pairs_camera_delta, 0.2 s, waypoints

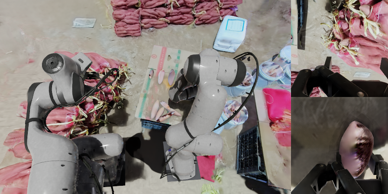R 248 -12 1283, 2 40 92, -99 -13 8, 52. L -306 -98 859, -4 2 100, -100 5 -4, 89. Camera 1138, 0 -47 -88

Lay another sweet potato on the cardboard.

R: position x=-1 y=-1 z=+6 rotation rx=+0.3 ry=-0.4 rz=+0.2 grip=+20
